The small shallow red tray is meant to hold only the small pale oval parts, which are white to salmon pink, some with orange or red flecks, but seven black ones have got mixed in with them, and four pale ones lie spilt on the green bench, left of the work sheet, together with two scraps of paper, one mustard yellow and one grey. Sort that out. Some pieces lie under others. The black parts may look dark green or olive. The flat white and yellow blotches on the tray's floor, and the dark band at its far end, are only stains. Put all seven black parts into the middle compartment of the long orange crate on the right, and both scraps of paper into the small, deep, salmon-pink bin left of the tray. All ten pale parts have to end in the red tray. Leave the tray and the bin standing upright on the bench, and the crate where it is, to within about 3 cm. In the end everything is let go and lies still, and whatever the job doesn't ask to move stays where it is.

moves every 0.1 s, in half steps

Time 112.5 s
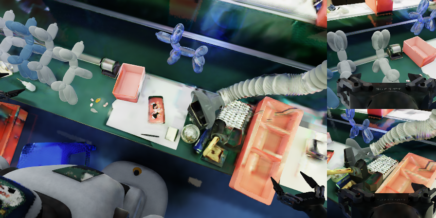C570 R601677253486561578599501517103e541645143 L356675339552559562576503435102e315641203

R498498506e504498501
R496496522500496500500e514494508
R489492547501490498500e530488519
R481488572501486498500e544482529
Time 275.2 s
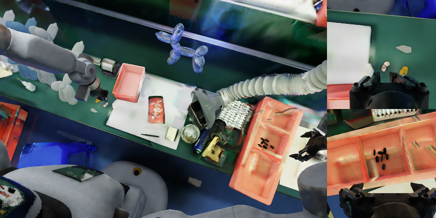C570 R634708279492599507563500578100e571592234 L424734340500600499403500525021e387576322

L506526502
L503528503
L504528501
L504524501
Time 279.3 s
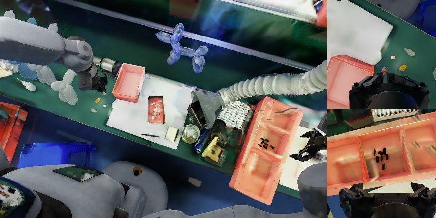C570 R634708279492599507563500578100e571592234 L432713344503600501402504483010e381566315

L624508519506468485500e549528527
L645510511505460483500e558536531
L657512497501454484500e565546533
L657514475494452486500e568552532
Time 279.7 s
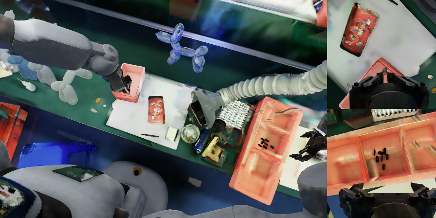C570 R634708279492599507563500578100e571592234 L457715344512599505411513457010e391573320

L647512453489448488500e567556528
L630512433481450493500e564558525
L611510420478458498500e559556519
L587504421479464502500e550550514
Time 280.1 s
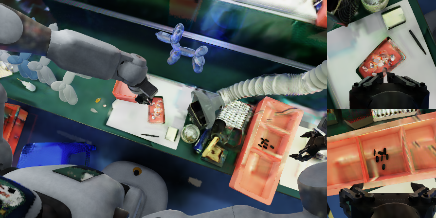C570 R634708279492599507563500578100e571592234 L483718331516599498433509426010e404584325

L564500429480474503500e537540509
L538500457487484502500e522524504
L515500485496494501500e508510502
hold
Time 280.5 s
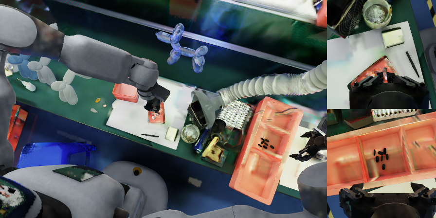C570 R634708279492599507563500578100e571592234 L492718320515598490444500417010e409590326

hold
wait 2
L499512502
L499522502
L498528499
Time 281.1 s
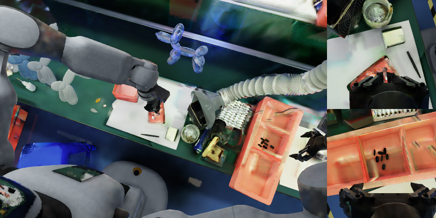C570 R634708279492599507563500578100e571592234 L492721320515598490444500417010e409592327

L499528502
L500528500e518504497
L499528502e518504495
L497526503
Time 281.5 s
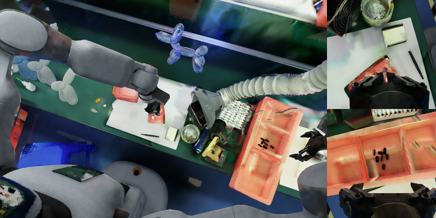C570 R634708279492599507563500578100e571592234 L492726320515598490444500417010e412594327

L499526502
L500528500
L500528500
L498528501
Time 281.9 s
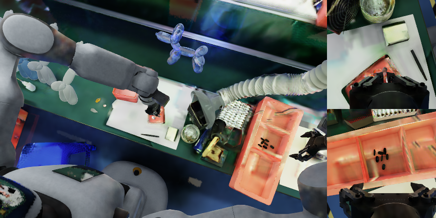C570 R634708279492599507563500578100e571592234 L492731320515598490444500417010e413597328

L499528502
L499526502
L499524502
L499520502
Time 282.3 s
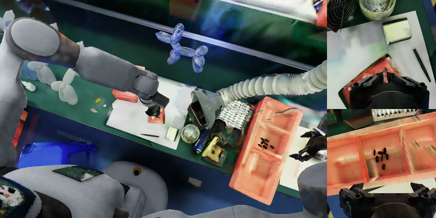C570 R634708279492599507563500578100e571592234 L492736320515598490444500417010e414600328

L500518500
L500510500500500500514
L499506502500500500510
L499502502500500500507
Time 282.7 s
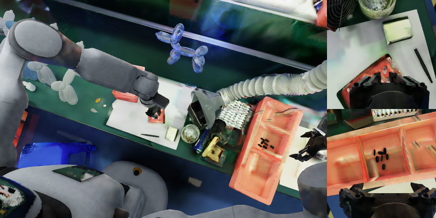C570 R634708279492599507563500578100e571592234 L492738320515598490444500417019e415602329

hold
hold
hold
L500490500
L500478500
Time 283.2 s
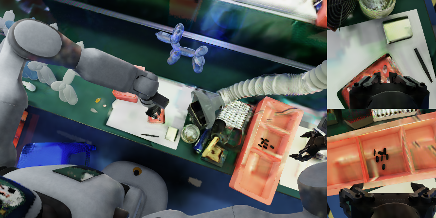C570 R634708279492599507563500578100e571592234 L492738321515598490444500417019e415602328

L500470500500500500511
L500470500500500500511
L500470500500500500508
L501470498
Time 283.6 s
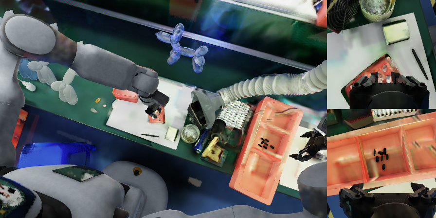C570 R634708279492599507563500578100e571592234 L492732321515598490443500418030e414597328

L501470498
L500470500
L500470500
L500470500
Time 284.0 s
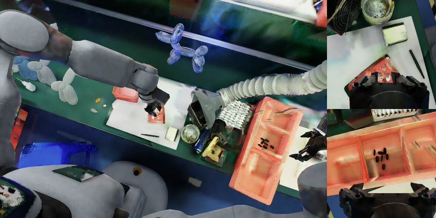C570 R634708279492599507563500578100e571592234 L492726321515598490443500418030e412593327

L501472498
L501472498
L501470498
L500468500
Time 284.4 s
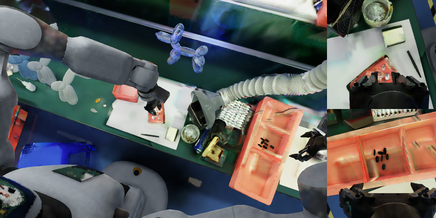C570 R634708279492599507563500578100e571592234 L492720321515598490443500418030e411589326

L500470500
L500470500
L501482498e501480490
L500492500e504486493
